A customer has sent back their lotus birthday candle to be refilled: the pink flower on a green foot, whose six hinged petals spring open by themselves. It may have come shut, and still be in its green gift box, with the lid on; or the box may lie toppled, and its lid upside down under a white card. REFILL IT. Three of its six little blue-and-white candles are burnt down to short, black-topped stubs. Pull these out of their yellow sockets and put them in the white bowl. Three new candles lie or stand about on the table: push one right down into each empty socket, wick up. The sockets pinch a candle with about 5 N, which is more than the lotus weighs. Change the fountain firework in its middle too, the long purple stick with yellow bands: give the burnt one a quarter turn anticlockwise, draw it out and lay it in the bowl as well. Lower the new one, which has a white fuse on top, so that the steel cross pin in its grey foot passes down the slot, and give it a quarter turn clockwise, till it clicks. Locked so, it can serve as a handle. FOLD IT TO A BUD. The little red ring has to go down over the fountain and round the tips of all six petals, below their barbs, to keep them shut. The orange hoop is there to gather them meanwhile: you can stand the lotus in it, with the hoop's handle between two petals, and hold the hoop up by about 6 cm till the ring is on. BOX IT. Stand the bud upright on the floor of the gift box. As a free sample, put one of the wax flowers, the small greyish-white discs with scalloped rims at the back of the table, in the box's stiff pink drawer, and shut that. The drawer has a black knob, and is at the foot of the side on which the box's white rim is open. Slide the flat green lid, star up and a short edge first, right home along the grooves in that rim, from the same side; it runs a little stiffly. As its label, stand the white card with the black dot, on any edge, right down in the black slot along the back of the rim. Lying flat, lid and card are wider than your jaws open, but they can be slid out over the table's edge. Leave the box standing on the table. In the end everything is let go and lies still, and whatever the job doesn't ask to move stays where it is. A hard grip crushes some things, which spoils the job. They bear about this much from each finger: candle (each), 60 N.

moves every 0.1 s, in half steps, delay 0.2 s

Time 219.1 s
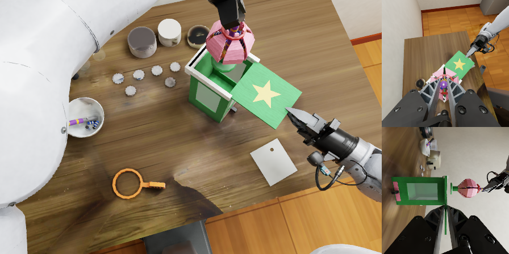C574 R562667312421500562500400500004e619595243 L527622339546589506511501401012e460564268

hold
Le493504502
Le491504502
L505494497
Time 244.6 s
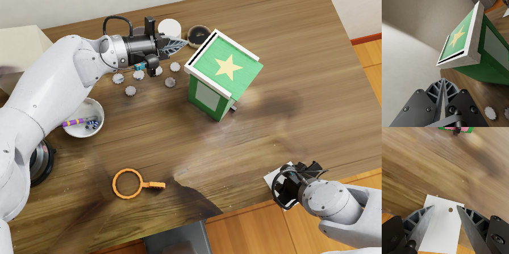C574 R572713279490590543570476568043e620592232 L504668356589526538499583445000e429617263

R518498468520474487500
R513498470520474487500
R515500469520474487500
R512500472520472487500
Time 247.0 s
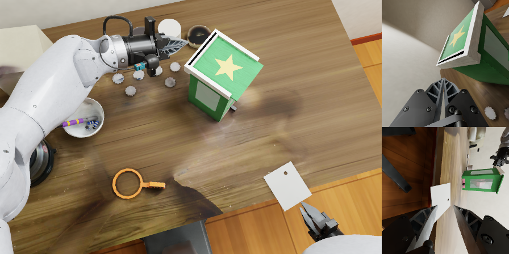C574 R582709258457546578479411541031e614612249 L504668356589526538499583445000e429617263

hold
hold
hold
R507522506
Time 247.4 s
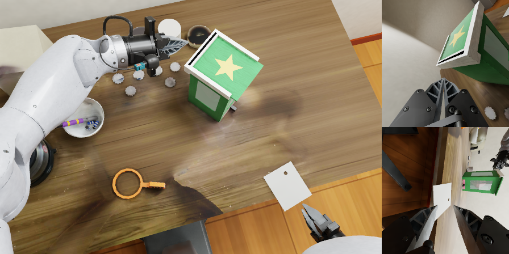C574 R583709257457547577477411540031e614612248 L504668356589526538499583445000e429617263

R513546512
R500544521
R487532525
R482520532e500504494
R482516534e502498492
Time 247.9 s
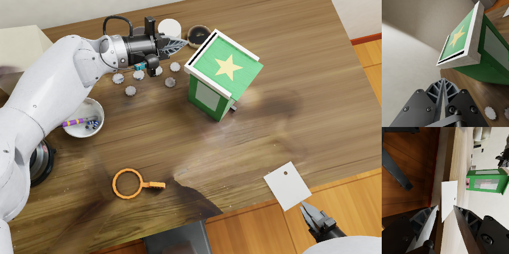C574 R584716260457547577476412541031e613616248 L504668356589526538499583445000e429617263

R494502519
R498490508
R501472504499500502484
R500456506499500502484
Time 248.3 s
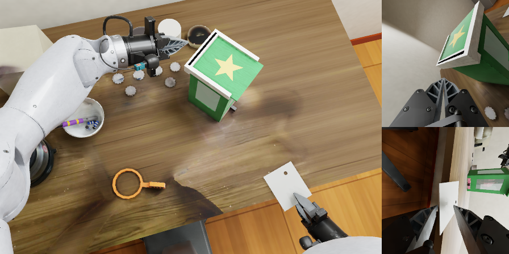C574 R581718265457547577477412540031e613616247 L504668356589526538499583445000e429617263

R502450509500500500486
R498450514501500498492
R501470511501502498489
R504488507502502501494
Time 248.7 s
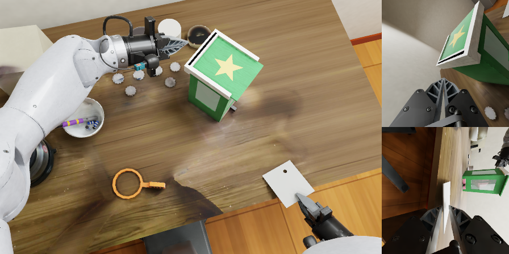C574 R580710266456547577477412541009e615609248 L504668356589526538499583445000e429617263

hold
hold
hold
hold
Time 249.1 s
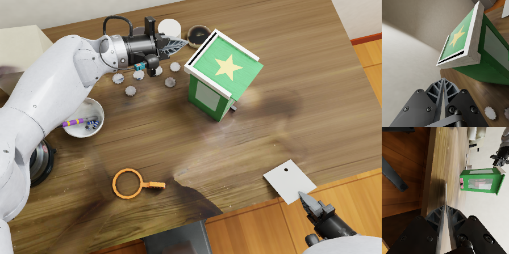C574 R580708267456546577478411541002e616603247 L504668356589526538499583445000e429617263

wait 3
R507454512497498497499
R512408522495498495499
R535394552495500490499
R545402569491498487499
R550402581492496485499
R548402580492494485499
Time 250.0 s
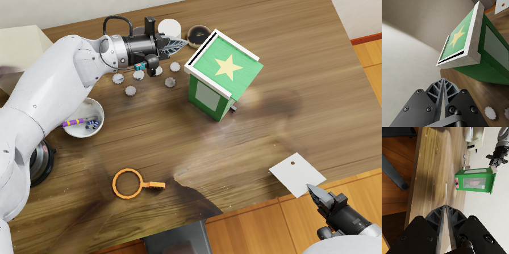C574 R583693272456553572474415546002e618583244 L504668356589526538499583445000e429617263

R535402583490492483499
R524404582488492482499
R507406583487492482499
R497410584485490479499e447422468
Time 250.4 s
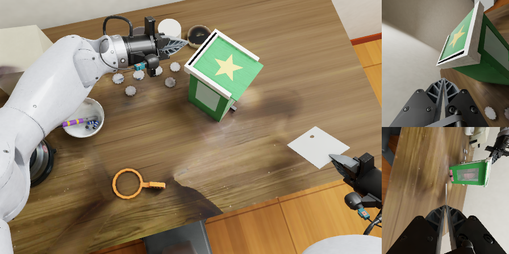C574 R590675288458564564464423553002e611557236 L504668356589526538499583445000e429617263

R480412584485488481499e450438477
R471410585485488481499
R458420582483486479499
R452426580483486479499
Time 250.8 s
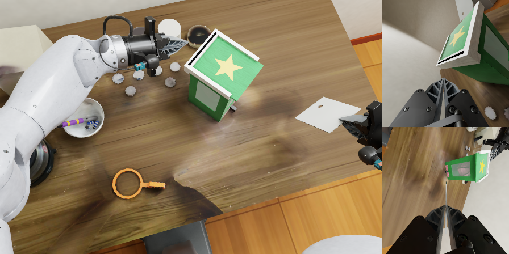C574 R588658305464577552452436560002e601542232 L504668356589526538499583445000e429617263

R441434575481488480499
R437440574481488478499
R439456560485488481499e457482556
R447468547485490485499e463490550
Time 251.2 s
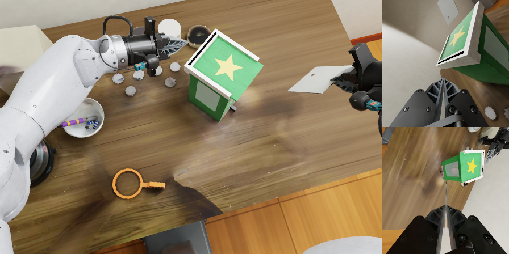C574 R577643321471588538440452564002e592534239 L504668356589526538499583445000e429617263

R449472541487492488499
R467482528493494490499
R464488525493494490499
R450484529489494488499
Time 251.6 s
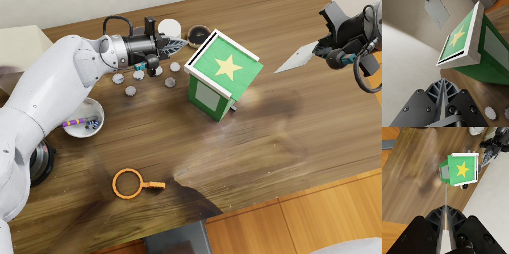C574 R566636330478593528433464565002e583531249 L504668356589526538499583445000e429617263

R442482535489492488499
R462490524492494491499
R458494521492494491499
R443492523491494489499
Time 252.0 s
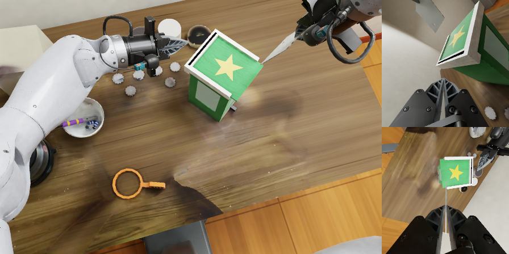C574 R556632336483596521428473564002e574530257 L504668356589526538499583445000e429617263

R434490527491494489499
R455496518492496491499
R454500516494494492499
R441502516492494491499
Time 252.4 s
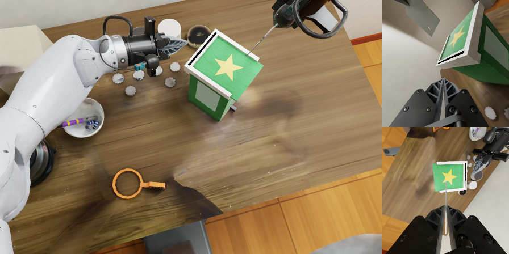C574 R545630341488598514425481564002e564530264 L504668356589526538499583445000e429617263

R430502519492494491499
R452504513494496492499
R451504511494496492499
R440504514492496491499
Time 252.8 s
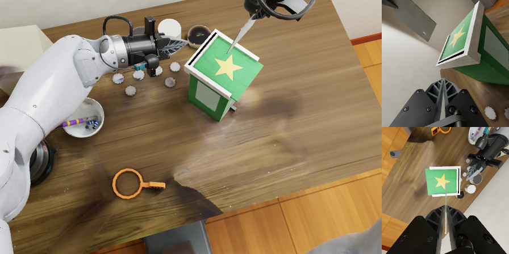C574 R534629344492599509423488562002e555533271 L504668356589526538499583445000e429617263

R434506514494494492499
R449508510495496495499
R463516506495498496499
R471522506497498497499
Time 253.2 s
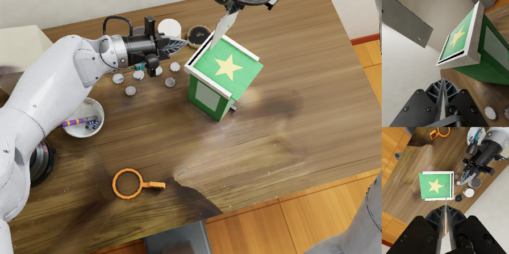C574 R523629347496600504421494561002e547537276 L504668356589526538499583445000e429617263

R476524504497498495499
R480520503
R485516502
R487512501496498499499
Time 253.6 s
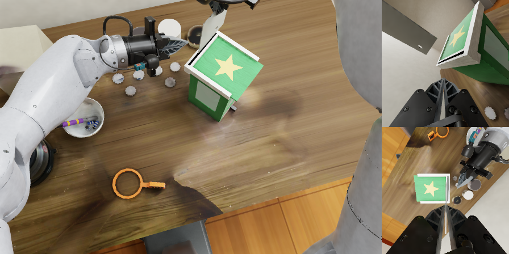C574 R517633348498600502420497560002e542540279 L504668356589526538499583445000e429617263

R490510499
R490510499
R490510499
R489510501499500498499
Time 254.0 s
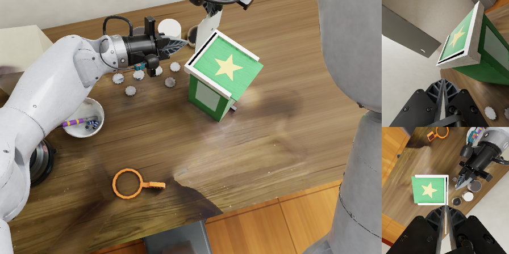C574 R515635349499600501420499560002e541542281 L504668356589526538499583445000e429617263

R489510501
R494506500
R499504498
hold
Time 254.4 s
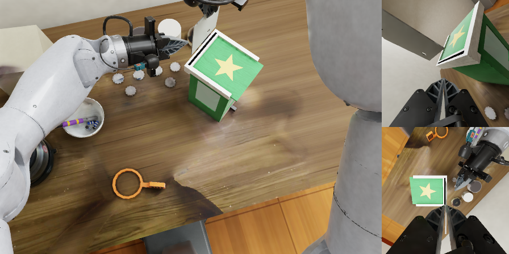C574 R513636349499600500420499560002e539544282 L504668356589526538499583445000e429617263

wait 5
R501508498
R501512496
R502514494499500502499
R502508499
R504506499
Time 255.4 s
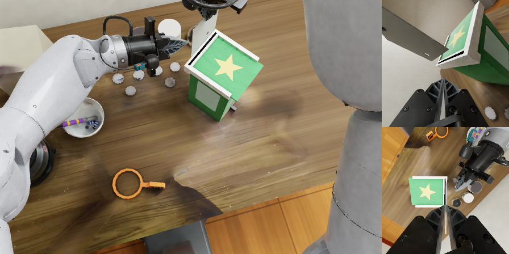C574 R513638348499600500420499560002e539544282 L504668356589526538499583445000e429617263

R504508499
R505510497498500501499
R504510495
R503508497
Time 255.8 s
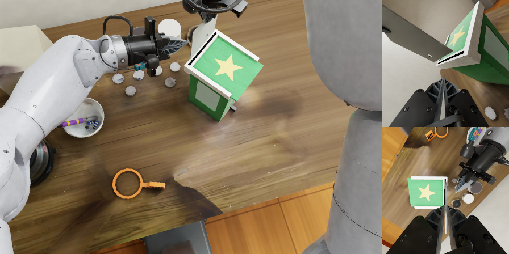C574 R513639348498600500420499559002e539544282 L504668356589526538499583445000e429617263

R502504499
hold
hold
hold
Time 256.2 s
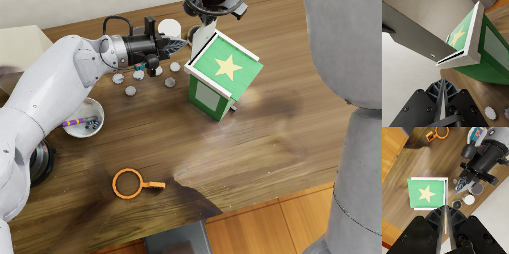C574 R513641347498600499420499559002e540544282 L504668356589526538499583445000e429617263

R504504501
R506506502499502502499
R504508501
R502510499
R501510498
R501510498
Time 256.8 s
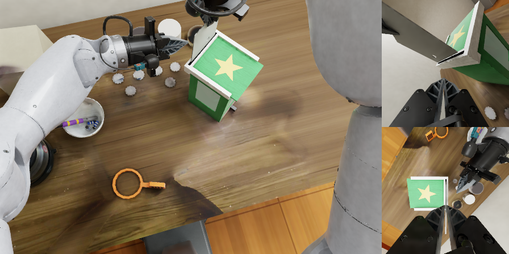C574 R514642348497600499420498560002e540545283 L504668356589526538499583445000e429617263

R500512500
R500512500
R502512501
R502510501
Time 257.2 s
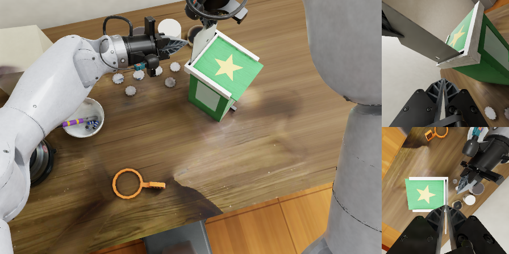C574 R514644348497600499420498560002e540545283 L504668356589526538499583445000e429617263

R501510498
R501512498
R501512498
R501512498
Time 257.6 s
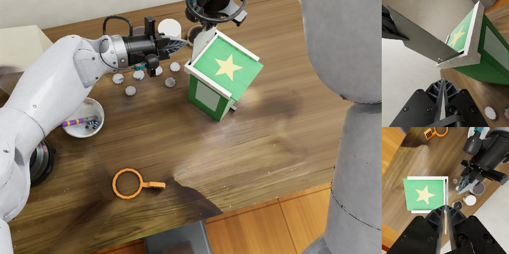C574 R514646348497600499420498560002e540546284 L504668356589526538499583445000e429617263

R501510498
R501506498
R500504500
R502502501
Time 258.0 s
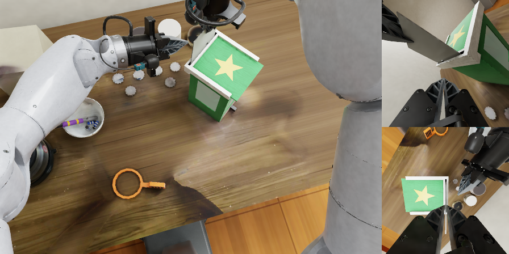C574 R514648348497600499420498560002e539547284 L504668356589526538499583445000e429617263

R500500500
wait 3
R500500500500500500519
R500500500500500500519
R500500500500500500512
hold
hold
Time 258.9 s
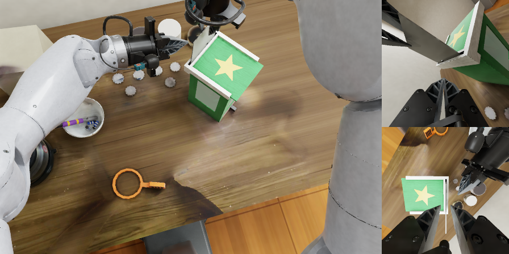C574 R514648348497600499420498560019e539547285 L504668356589526538499583445000e429617263

hold
R500480500500500500511 L481496493500500500515
R500464500500500500511 L468490487500500500515
R499458504501500502505 L463490490500500500510
R499474504 L481494493
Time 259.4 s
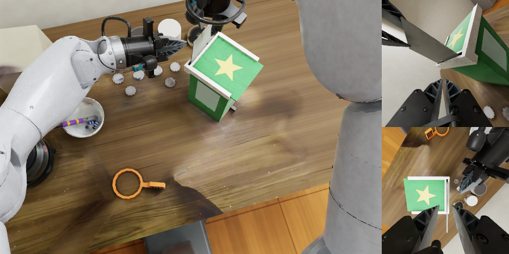C574 R514646347498600498420499560027e540546284 L502667355589526538499583445009e427617262

R499480504502500501510 L485494494500500500516
R498478501500500500511 L484492491500500500516
R498476501502500501506 L481494494502500501508
R497482503 L487496496
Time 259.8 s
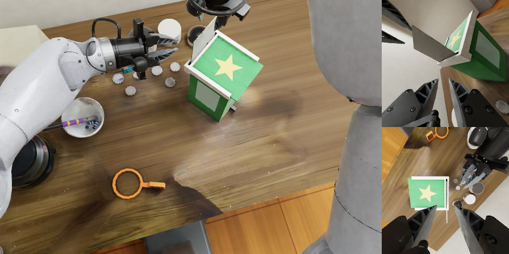C574 R515641348498600499420499560037e540544283 L498666353589526538499583445025e422615260

R498486501 L491494495
R498486499 L491494495
R498486501 L489496495
R499486502 L491496495
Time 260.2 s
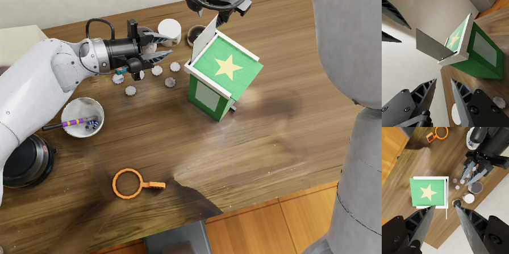C574 R515638348498600499420498560040e541543282 L495665352589526538499584445029e420615259

R499488502 L491496495
R498492501 L494498498e494508492
R498494501 L498500499e497508495
R498496501
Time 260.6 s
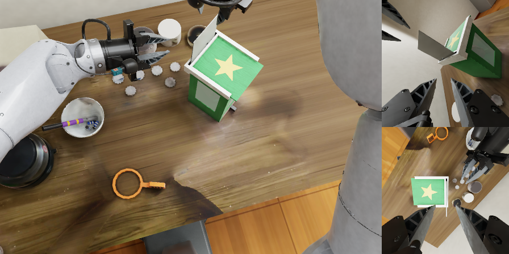C574 R515636348498600499420498560040e541543281 L493665351589526538498584445029e418614258

R498496501
hold
hold
hold
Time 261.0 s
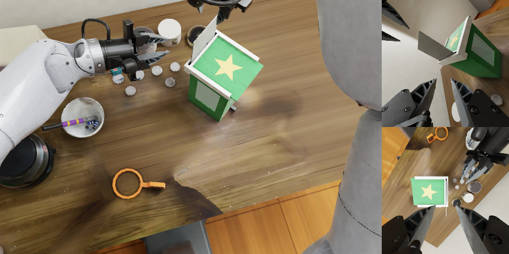C574 R515635348498600500420498560040e541543281 L493665351589526538498584445029e418615258

hold
hold
hold
hold
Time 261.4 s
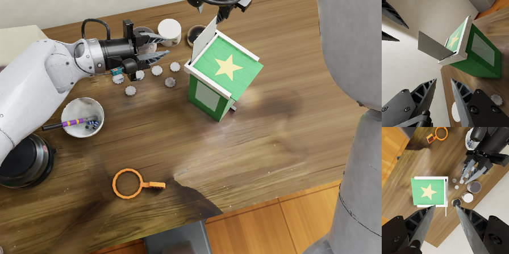C574 R514635348497600500420498560040e541543281 L493665351589526538499584445029e418615258

hold
hold
hold
hold
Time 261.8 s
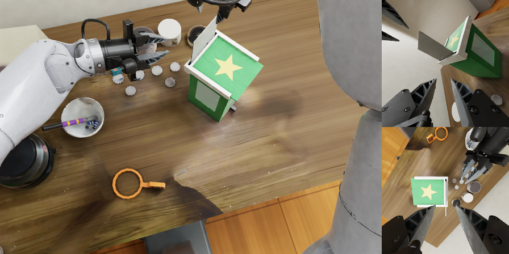C574 R514635348497600500420498560040e541543281 L493665351589526538499584445029e418615258

hold
hold
hold
hold
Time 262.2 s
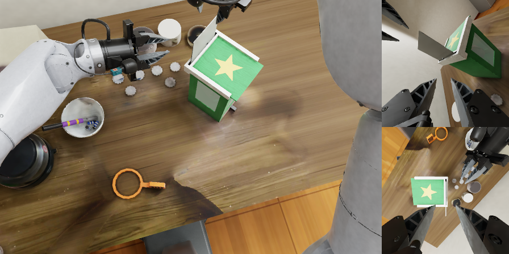C574 R514635348497600500420498560040e541543281 L493665351589526538499584445029e418615258

done
